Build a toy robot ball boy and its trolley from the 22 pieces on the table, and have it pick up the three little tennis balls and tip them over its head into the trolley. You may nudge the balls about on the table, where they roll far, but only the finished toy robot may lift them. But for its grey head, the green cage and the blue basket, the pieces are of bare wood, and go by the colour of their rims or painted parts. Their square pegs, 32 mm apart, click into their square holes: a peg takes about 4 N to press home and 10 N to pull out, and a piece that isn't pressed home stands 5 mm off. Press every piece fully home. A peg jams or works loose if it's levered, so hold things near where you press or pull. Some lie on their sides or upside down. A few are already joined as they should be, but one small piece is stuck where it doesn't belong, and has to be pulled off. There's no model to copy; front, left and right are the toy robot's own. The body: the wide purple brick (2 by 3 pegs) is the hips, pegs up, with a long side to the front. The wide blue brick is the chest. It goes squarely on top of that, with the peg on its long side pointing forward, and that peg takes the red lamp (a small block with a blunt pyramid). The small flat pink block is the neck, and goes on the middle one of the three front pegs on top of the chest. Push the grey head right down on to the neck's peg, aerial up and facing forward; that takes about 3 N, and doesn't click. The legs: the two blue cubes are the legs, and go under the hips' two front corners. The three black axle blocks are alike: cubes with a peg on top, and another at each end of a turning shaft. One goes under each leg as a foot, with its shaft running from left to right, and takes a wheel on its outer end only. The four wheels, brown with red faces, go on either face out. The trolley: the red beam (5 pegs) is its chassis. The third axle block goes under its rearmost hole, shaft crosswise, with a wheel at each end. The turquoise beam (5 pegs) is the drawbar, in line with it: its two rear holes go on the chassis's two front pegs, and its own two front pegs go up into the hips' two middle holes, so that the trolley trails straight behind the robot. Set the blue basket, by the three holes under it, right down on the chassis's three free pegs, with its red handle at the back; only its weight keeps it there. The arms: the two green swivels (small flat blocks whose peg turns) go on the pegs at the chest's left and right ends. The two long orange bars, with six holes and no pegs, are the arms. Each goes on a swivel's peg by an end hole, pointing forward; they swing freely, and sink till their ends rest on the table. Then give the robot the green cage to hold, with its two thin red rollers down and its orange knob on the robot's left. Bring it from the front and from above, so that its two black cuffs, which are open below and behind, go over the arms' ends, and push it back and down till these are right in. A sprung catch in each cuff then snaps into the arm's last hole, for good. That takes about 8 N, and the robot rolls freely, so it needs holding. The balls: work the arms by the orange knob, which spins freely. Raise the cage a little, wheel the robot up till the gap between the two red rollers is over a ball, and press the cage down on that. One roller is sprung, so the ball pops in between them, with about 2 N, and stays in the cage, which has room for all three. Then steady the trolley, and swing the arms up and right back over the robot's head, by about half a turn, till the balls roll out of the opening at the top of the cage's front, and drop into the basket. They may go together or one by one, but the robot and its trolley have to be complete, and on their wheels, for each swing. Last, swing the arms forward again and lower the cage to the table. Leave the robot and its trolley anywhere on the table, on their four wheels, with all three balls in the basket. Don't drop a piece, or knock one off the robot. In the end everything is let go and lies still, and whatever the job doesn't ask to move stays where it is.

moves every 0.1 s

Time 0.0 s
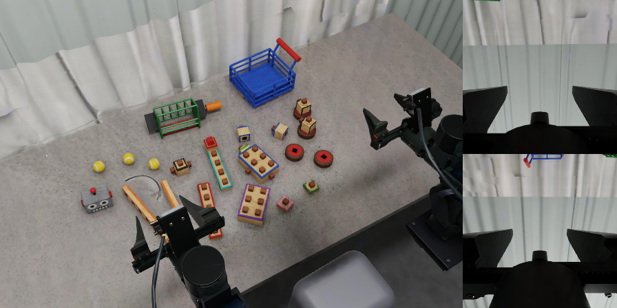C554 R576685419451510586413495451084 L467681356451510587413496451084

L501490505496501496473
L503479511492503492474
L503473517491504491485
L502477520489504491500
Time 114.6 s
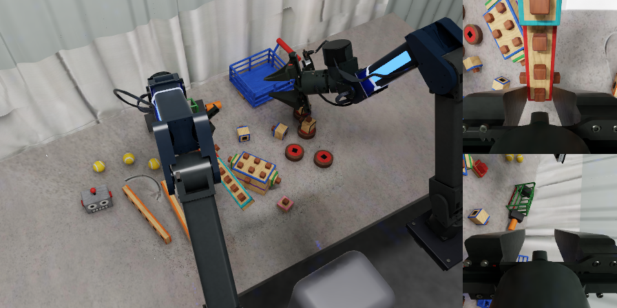C554 R518701451409534522471408526045 L484721421539591515424541450031

R487495489517484505500 L509479506502497490490
R488495488518484505500 L509480505502496490490
R489496487518484506500 L509484504502496489490
R490497486518485506500 L508485504502496489490
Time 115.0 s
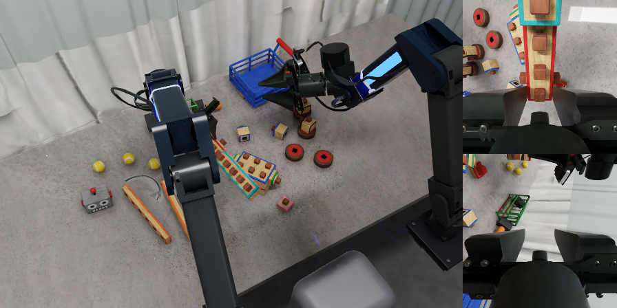C554 R515701447404525511475403503045 L488717421549586516432549446031

R492497486518485506500 L508485505502496489490
R492497485518485507500 L508485505502496490490
R494498485518485507500 L508486505502496489490
R495498484518486507500 L507486505501496489490
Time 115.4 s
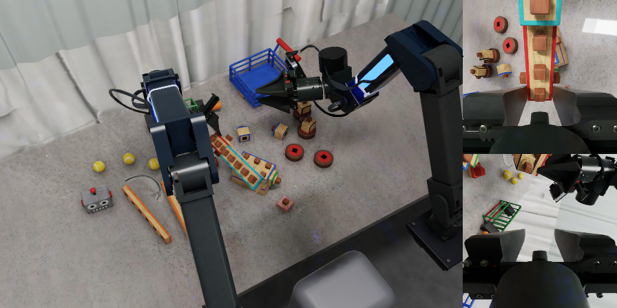C554 R513701442401517498484403480045 L491713421559579517440556443031

R496499483519486507500 L507486505501496489490
R496500483519486508500 L507486504501496489490
R497500482519486508500 L507486505501496489490
R499500482518486508500 L506486505501496489490
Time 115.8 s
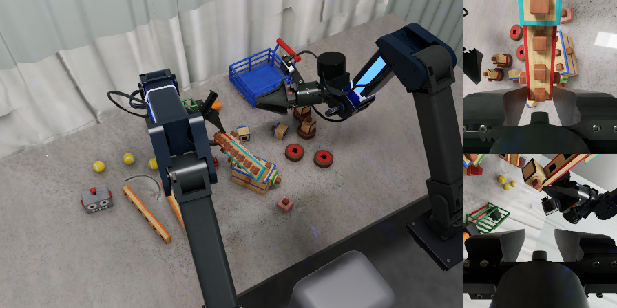C554 R513702436402510485497409459045 L494710421567572517450562440031

R500501482518486508500 L506486505501495489490
R501503481518487508500 L506484505501495489490
R502504481518487509500 L506484505501496489490
R502504481519487509500 L506483505501496489490
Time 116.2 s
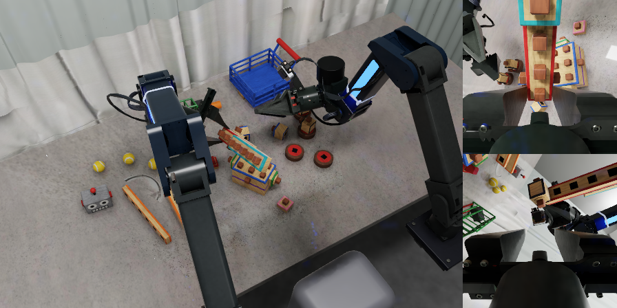C554 R514704430404505472513419442045 L496707421575564519460566436031

R501504481517488509500 L505484505501496489490
R500504482515490508500 L504484505501496490490
R500503486510493506500 L502487505502497492490
R498502490507495504500 L501488505502497493490
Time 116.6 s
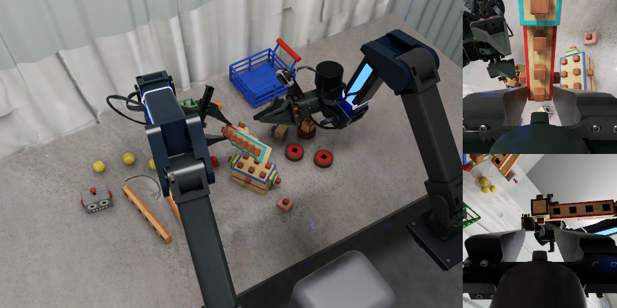C554 R514706426407501463525430433045 L498704421580556521469568434031

R496502492505496502500 L500489505502497494490
R494502492504497502500 L500489504502498494490
R494502492503497501500 L501490504502498495490
R494502492503498501500 L501490504502498495490
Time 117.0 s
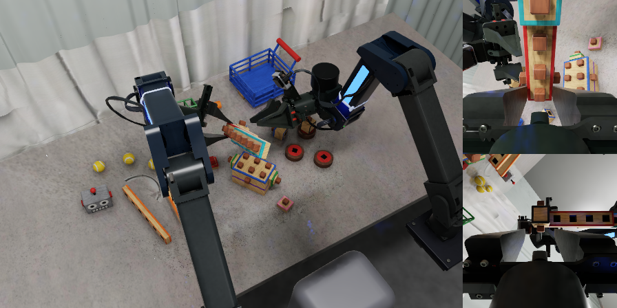C554 R512706424408501461529434431045 L498703422582553521473569433031

R496502494 L500490505502498495490
R498502497 L499491505503498496490
R500501498 L499492504503499498490
R500501498 L499493504503499499490
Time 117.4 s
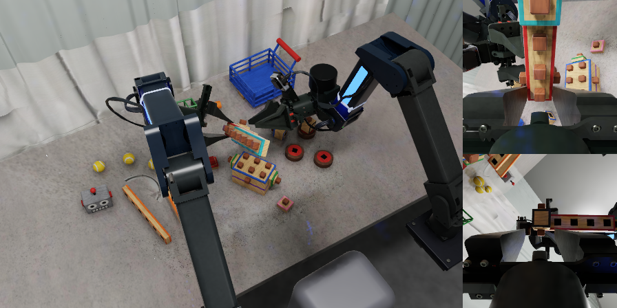C554 R512707423408502460529434431045 L498702422583551522475569432031

R500501498 L499492505503499499490
L498492505503499499490
L499492504503499499490
L499495503
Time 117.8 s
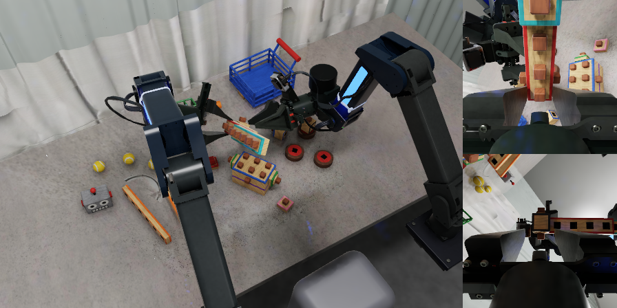C554 R511707423408502460529435430045 L498701422583550523476571433031

L499497502
hold
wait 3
R494500496499499501500
R489501494
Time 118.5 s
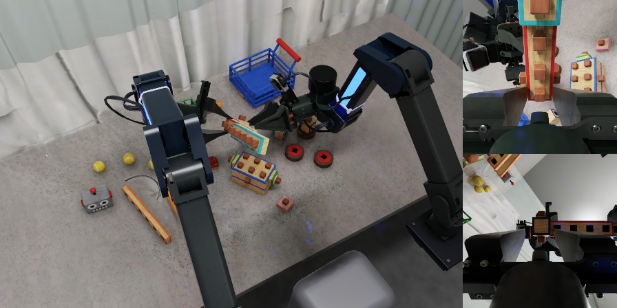C554 R511707422409501460530435430045 L498700423583550524477571434031

R491500496
R492499498
R493499499
R492500499
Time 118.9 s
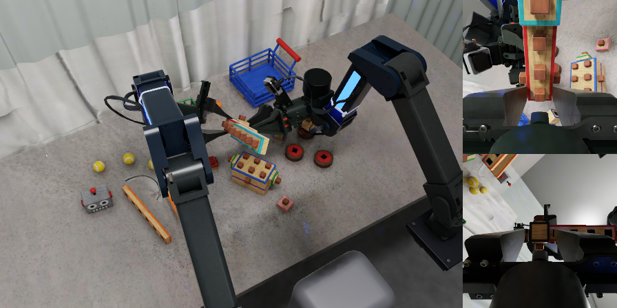C554 R507707420409500459531435430045 L498700423583550524477571434031

R492500499
R495500500
R495500500
R493500500
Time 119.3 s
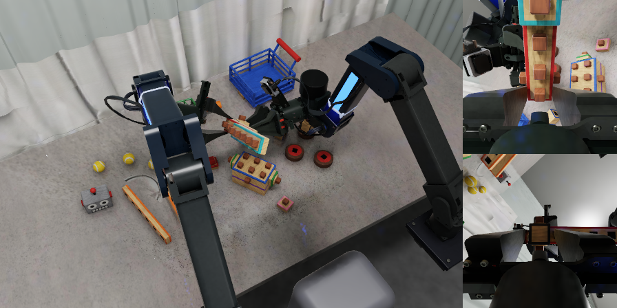C554 R505707419409500459532436430045 L498700423583550524477571434031

R494500499
R497501500
R499501502
R499501502498501499460
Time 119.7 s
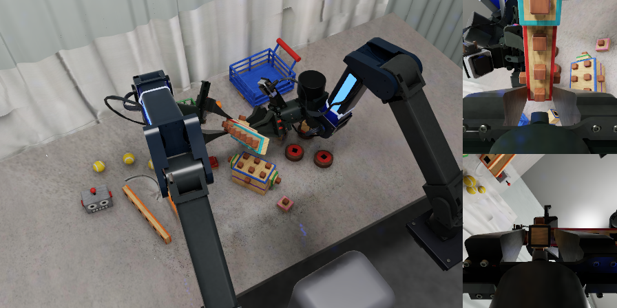C554 R504707418409500459531436430038 L498700423583550524477571434031

R499500502498501499460
R500500502499501499469
R500500501499500499470
R500500501499500499470
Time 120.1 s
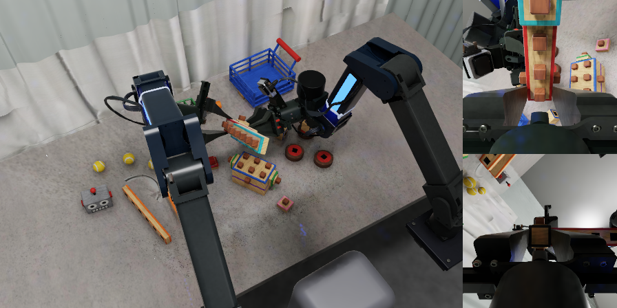C554 R504707418409500458531435431031 L498700423583550524477571433031

hold
hold
hold
hold
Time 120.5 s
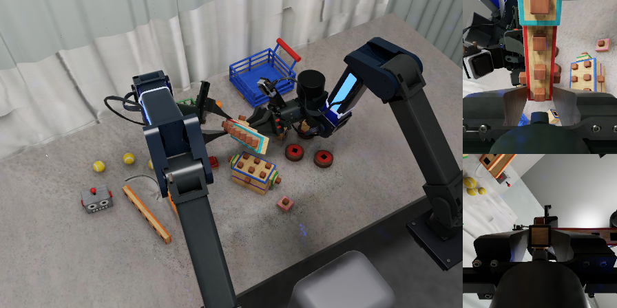C554 R504707418409501458531435431031 L498700423584549524477571433031

L501500500500500500516
L500501500500500500516
L500501500500500500513
R500498499 L500501499
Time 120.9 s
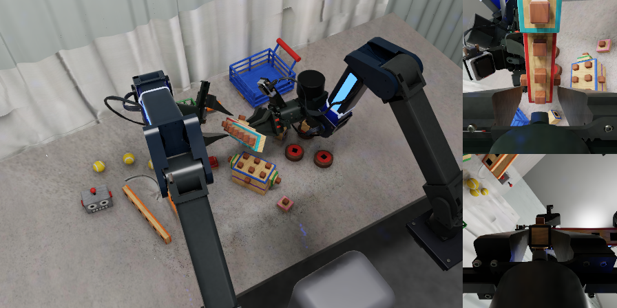C554 R504708419408501460529433431031 L498700423584549524478571434045

R500498499
R500498499
R500498499
L491496497500501501500
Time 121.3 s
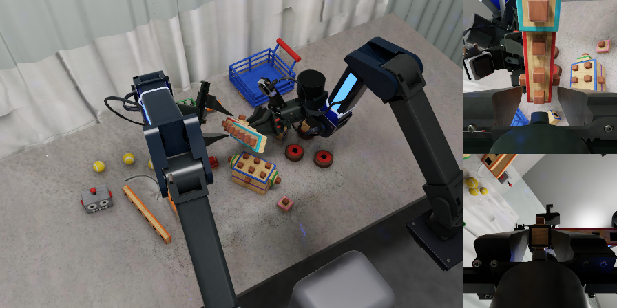C554 R504707419409501459530434431031 L498699423584549524477571434045

L482491495
L479491493
L482495492
R500500502501501501490 L492498494
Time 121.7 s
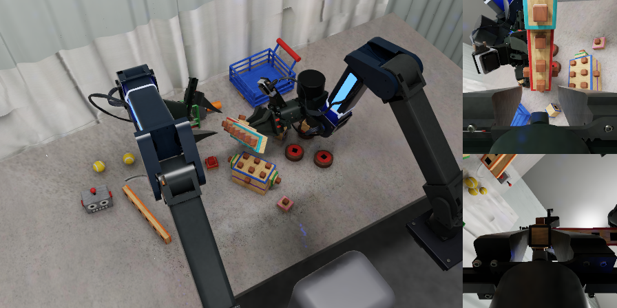C554 R504707419409501459530435431031 L491695421584549524477572434045

R500500505503501501490 L497501497
R502504516507504499490 L499503499
R504508526509507496490 L499503499
R506510530511508495490 L499503499
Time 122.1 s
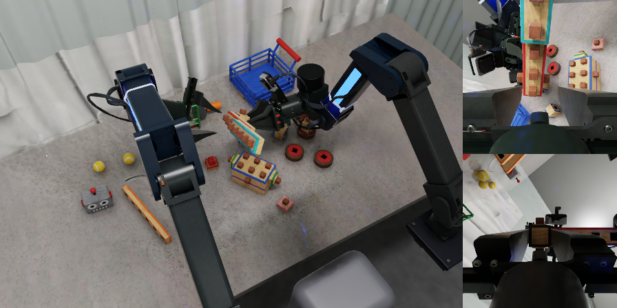C554 R505708425407505464526440424031 L491695421584549524477572434045

R507511528512508494490 L499503499
R510513524512506494490 L499503499
R512512523512505493490
R515514521512503493490
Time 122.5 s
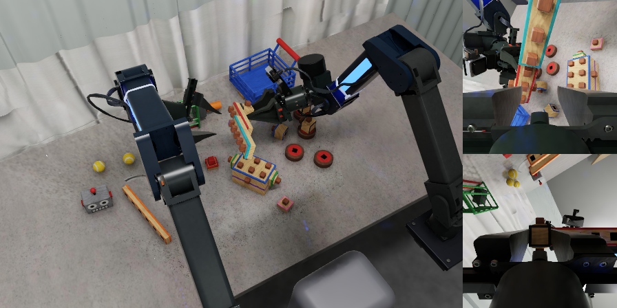C554 R508712435405517473516451414031 L491696421584550523476571434045

R516517518512502492490
R518522515511501492490
R520525513511500492490
R522525510511498492490
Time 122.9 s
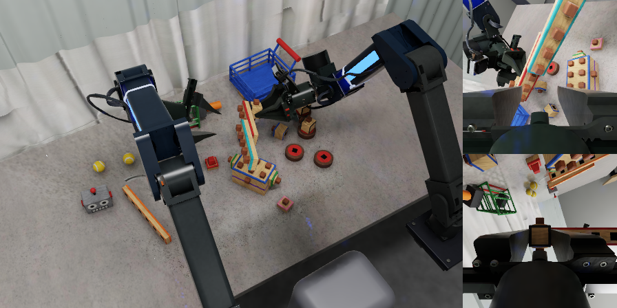C554 R515719442407530479510464407031 L491696421584550523476571434045

R523527507510497491490
R524526504509495491490
R525524502509494491490
R526521498508492492490
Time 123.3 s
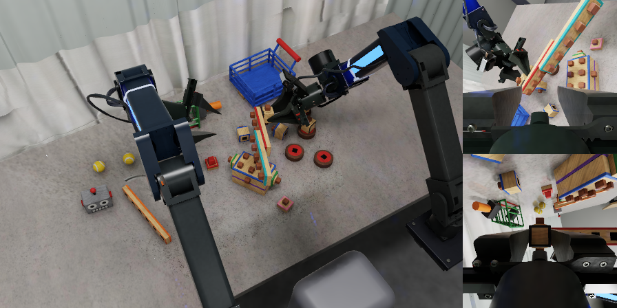C554 R524728445412543479511476404031 L491696421584550523476571434045

R527519496507491493490
R528517493506490494490
R528515491505490494490
R528512488504489495490
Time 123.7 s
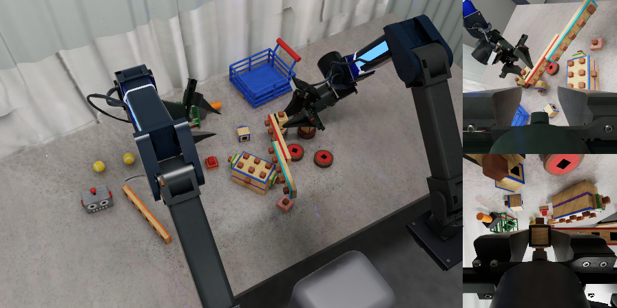C554 R534733446418552475520485403031 L491696421584550523476571434045

R528510486503488496490
R528509484501487497490
R528508482500486498490
R528508480500486499490
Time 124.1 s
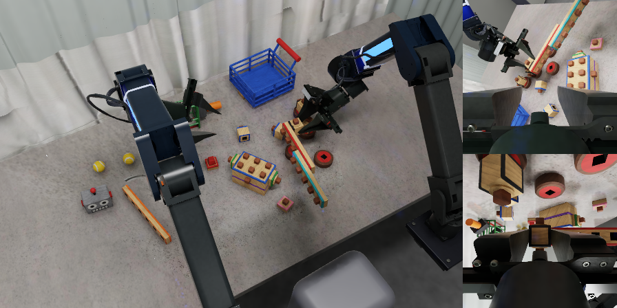C554 R544736443425557466535491407031 L491696421584550523476571434045

R527509479499486500490
R527508478498485502490
R526506477497485503490
R525504477496486504490
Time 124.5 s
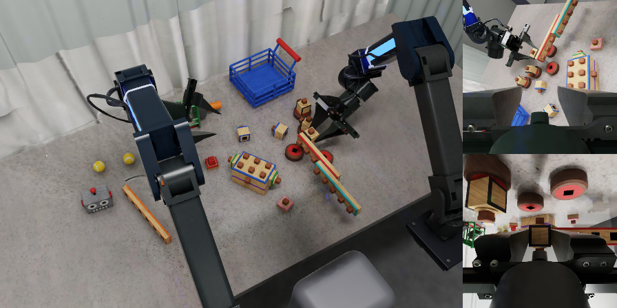C554 R554740439431557455551494414031 L491696421584550523476571434045

R522502479496487505490
R515499482495491504490
R511500485495494503490
R510502488495495502490
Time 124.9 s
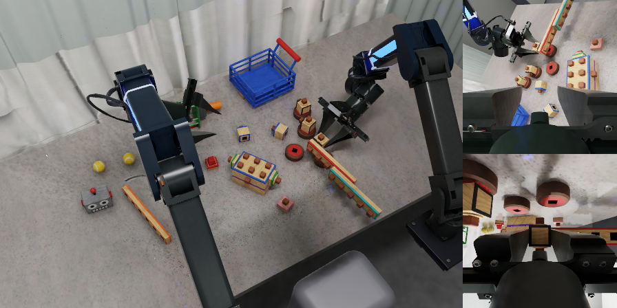C554 R559742436434554448561498421031 L491696421584550523476571434045

R510504488494496502490
R507501489494498501490
R504500490494499500490
R503501492494500500490
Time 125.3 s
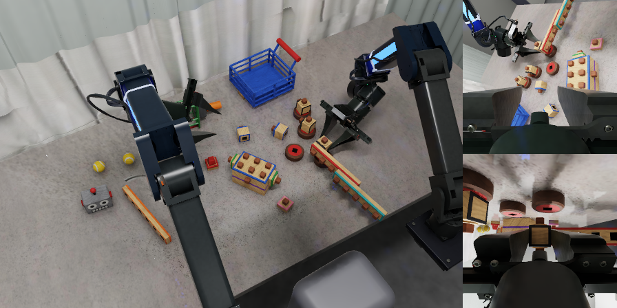C554 R561744436434553446563500422031 L491696421584550523476571434045

R504503492494500500490
R505504492494500500490
R504503493494500499490
R503500493494500499490
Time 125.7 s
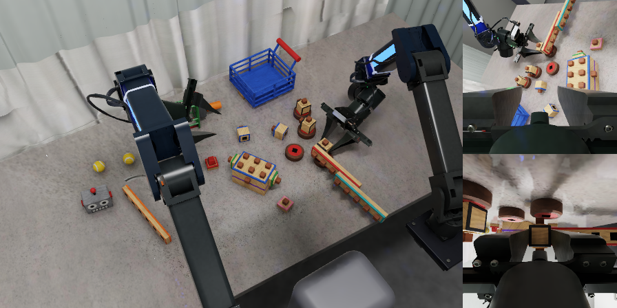C554 R562747436434553446563500423031 L491696421584550523476571434045

R502497492494500499490
R502496491494500500490
R502496491494500500490
R502496491494500499490
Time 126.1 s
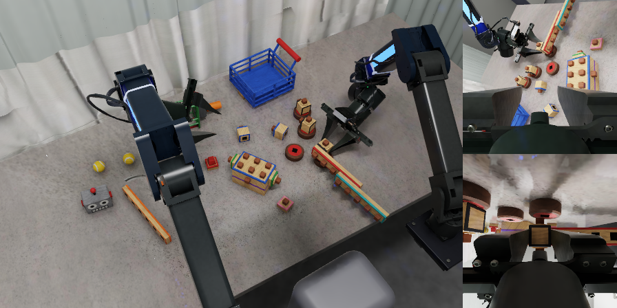C554 R563747435435552445564498423031 L491696421584550523476571434045

R501497494495501499490
R500498496497501500490
R500499498
hold
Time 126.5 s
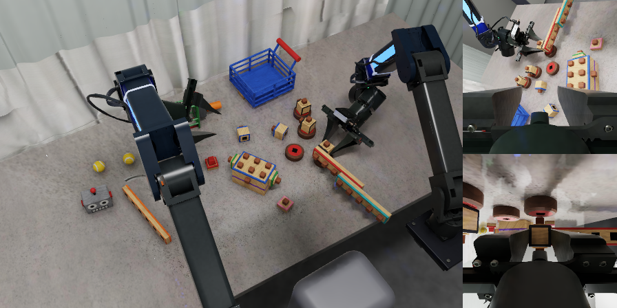C554 R563746434435551443563496423031 L491696421584550523476571434045

hold
hold
hold
hold
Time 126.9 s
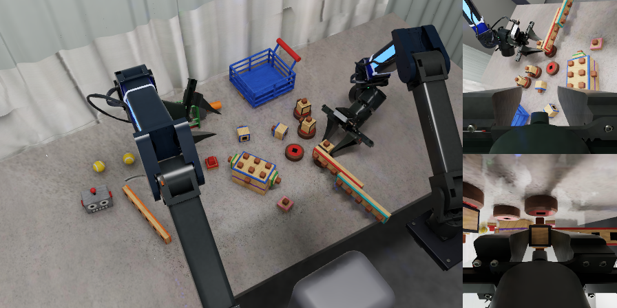C554 R563746434434550444563496423031 L491696421584550523476571434045

hold
R501502500
R502503499
R502504500
R501504500
R501504501
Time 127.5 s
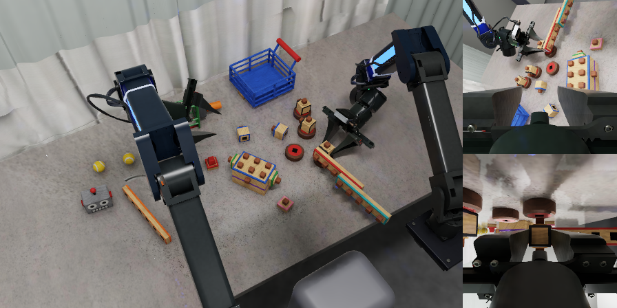C554 R563747434434549443563494422031 L491696421584550523476571434045

R500504501
R500504501
R500504501
R500503501
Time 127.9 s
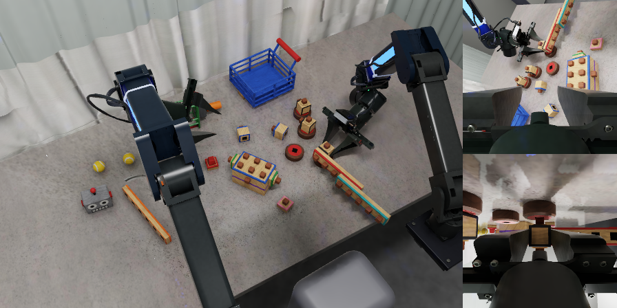C554 R563748434434549444562494422031 L491696421584550523476571434045

R500503501
R501503501
R501503500
R501503500
R501503500
R501503500
R501503500
R501503500
R501503500
R501502500
R501502501
R501502501
R501502501
R501502500
R500500500
R500497500500500500490
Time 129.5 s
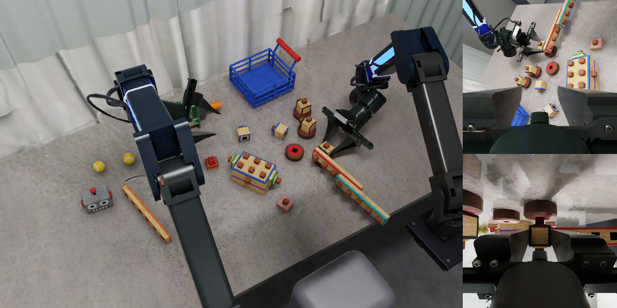C554 R563748434433549444562495422031 L491696421584550523476571434045

R500496500
R500495500
R498495499499500499490
R496495498499500497490
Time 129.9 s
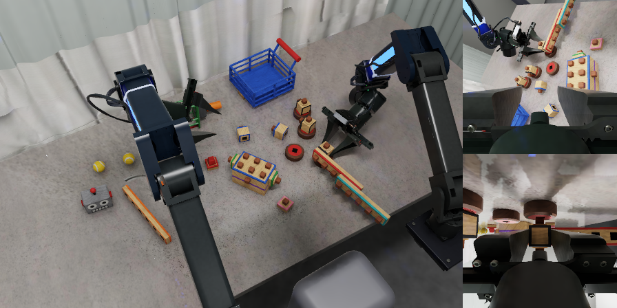C554 R563748434434550444563496422031 L491696421584550523476571434045

R498495499
R501496500
R502496500
R502496500
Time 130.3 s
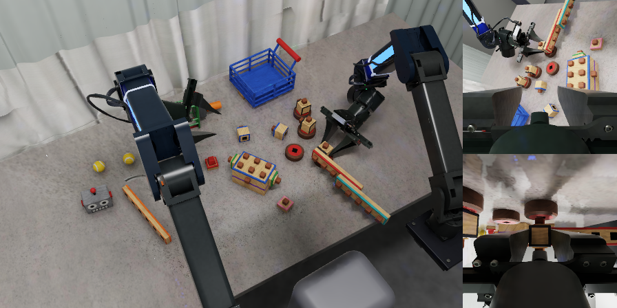C554 R563748434436552444564495423031 L491696421584550523476571434045

R502496500
R501496500
R501496499
R501496499
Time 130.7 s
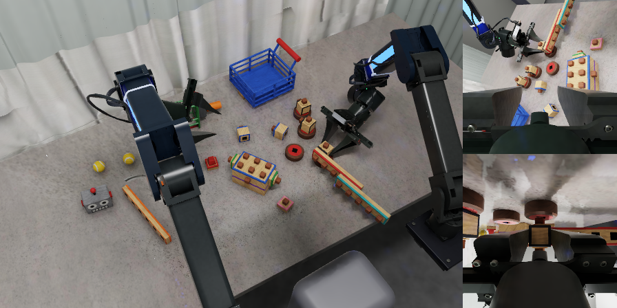C554 R563748434436552444564495423031 L491696421584550523476571434045

R501496499
R500496499
R498496498
R498496498
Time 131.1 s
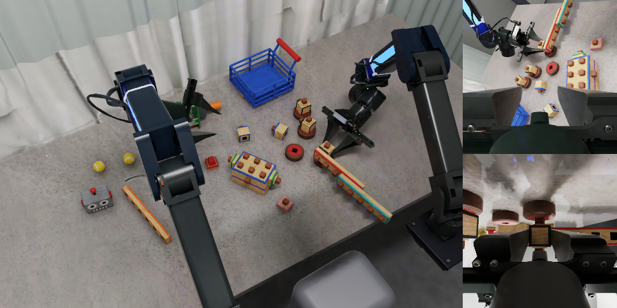C554 R564747434436552443563494423031 L491696421584550523476571434045

R497497499
R497497500
R497497501
R498498501
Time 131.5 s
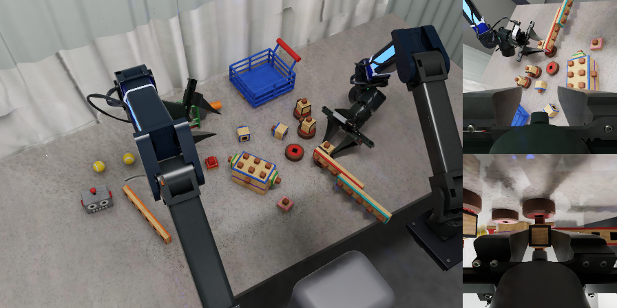C554 R563747434435551443563493422031 L491696421584550523476571434045

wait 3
R501502500
R503504500
R503505501
R502505501
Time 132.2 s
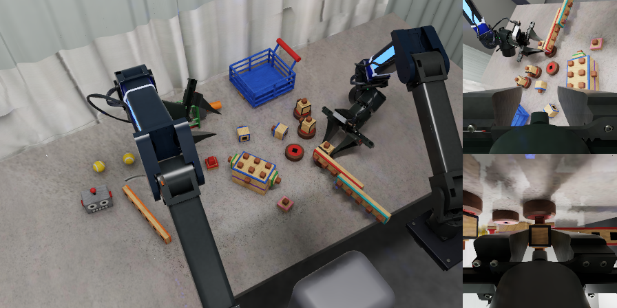C554 R563748434435551443562493422031 L491696421584550523476571434045

R502504501
R502503500
R502503500
R502503500
R502503500
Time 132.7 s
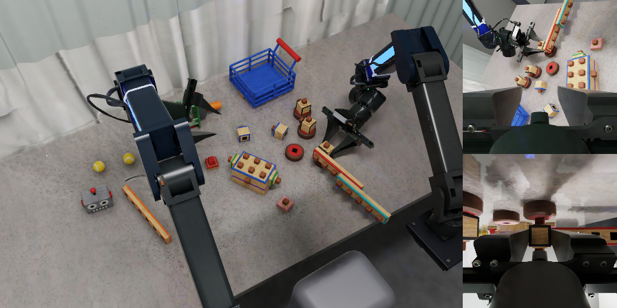C554 R563748434435550443562493422031 L491696421584550523476571434045

R502503500
R502503500
R502503500
R501503500
R501503500
R501503500
R501503500
R501502500
R501502500
R501502501
R501502500
R500500500
R499498501500500501490
R499497500
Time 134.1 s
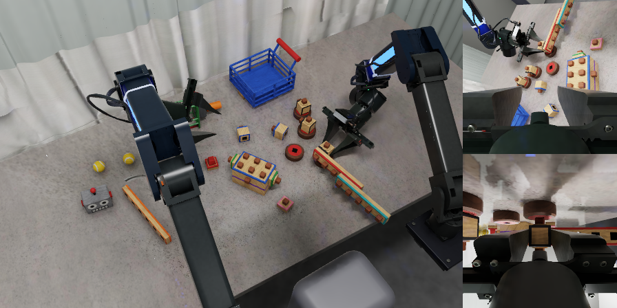C554 R563748434434550444562493422031 L491696421584550523476571434045

R499495500
R497495499500500500490
R495495497501500499490
R497495499
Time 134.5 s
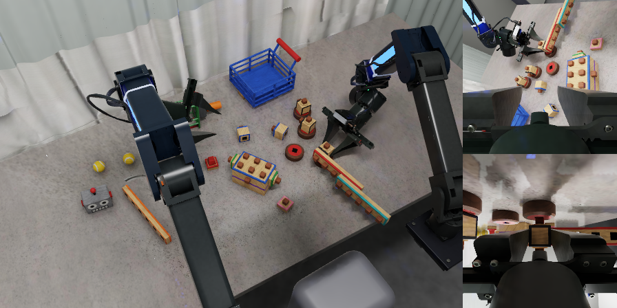C554 R563748433435551444562494422031 L491696421584550523476571434045

R500496501
R500496501
R500496500
R500496500
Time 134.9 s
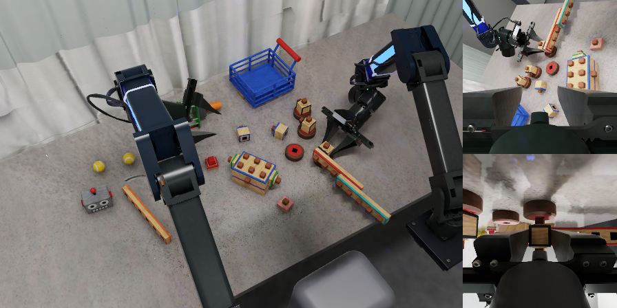C554 R563748434436552444563494422031 L491696421584550523476571434045

R500496500
R499496500
R499496499
R499496499
R499496499
R499496499
R499496500
R498497500
